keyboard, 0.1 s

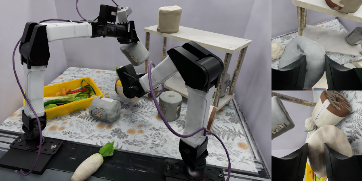R 10 440 802, 34 27 90, 24 90 -36, 36. L -2 278 943, 71 27 66, 71 -22 -67, 37. Camera 597, 0 52 86, 100 0 0

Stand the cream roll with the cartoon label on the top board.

R> x36 L> d13 f6 s1 i2 e3 j1 x37
